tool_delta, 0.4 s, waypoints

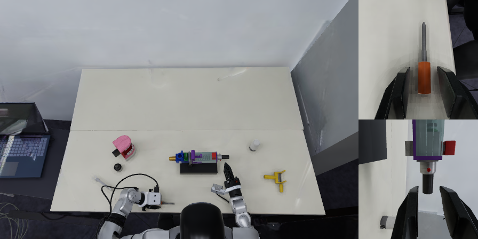R 187 1030 300, -23 3 97, -9 -100 1, 23. L -102 1126 165, 64 77 -5, -7 0 -100, 31. Camera 1138, -1 89 45, 100 1 0

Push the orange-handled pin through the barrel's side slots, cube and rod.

R500500500500500500499 L501500501500500500469
